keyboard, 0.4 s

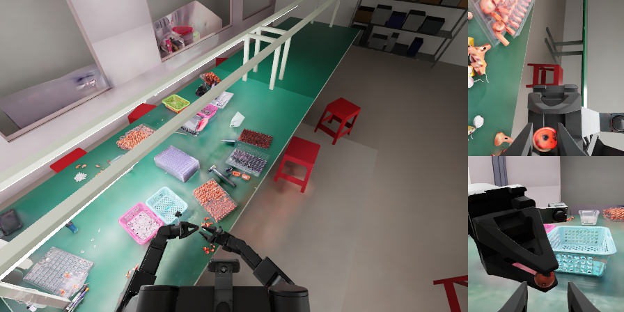R -157 1121 460, -91 -19 36, 36 4 93, 28. L -189 1116 469, 93 26 27, 29 -96 -7, 17. Camera 1215, 1 75 66, 100 -1 0

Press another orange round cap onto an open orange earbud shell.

R> a10 r2 w4 L> x4
